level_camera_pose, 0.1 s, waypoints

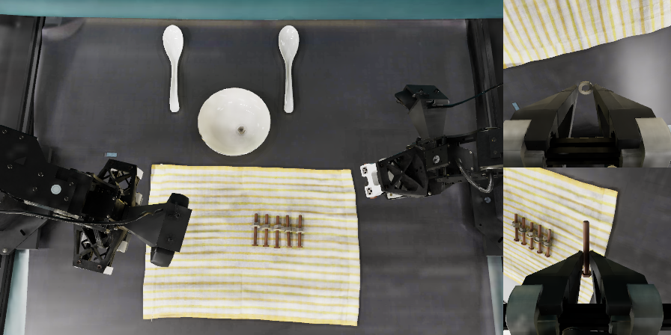R 192 697 167, -45 89 2, 88 44 19, 4. L -204 698 104, -1 100 -1, -23 -1 -97, 14. Camera 797, -1 96 27, 100 1 0
R548674292455589502588544519004 L449674276499600499477499403014

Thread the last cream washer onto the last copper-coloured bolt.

R543672291446584502581551529000 L453671277500600499475499403000
